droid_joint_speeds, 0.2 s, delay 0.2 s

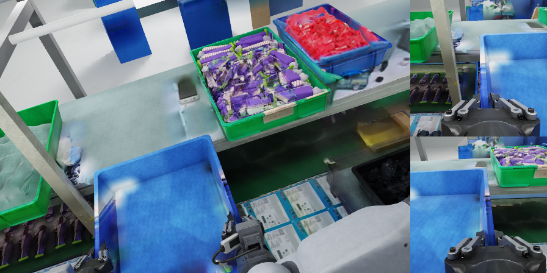R joints -114 -67 110 129 149 16 80, 470 28 413, 89 10 -45, 11 -99 0, 17. L joints 104 -12 -100 -137 -129 41 -62, 466 370 412, 88 9 -46, 11 -99 1, 17. Camera 1 7 1096, 75 6 -66, -12 -97 -22

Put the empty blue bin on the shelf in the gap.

[0.10, -0.07, -0.27, -0.50, 0.10, -0.31, -0.43, 1.00, 0.03, 0.48, 0.15, 0.52, 0.10, -0.10, 0.19, 1.00]
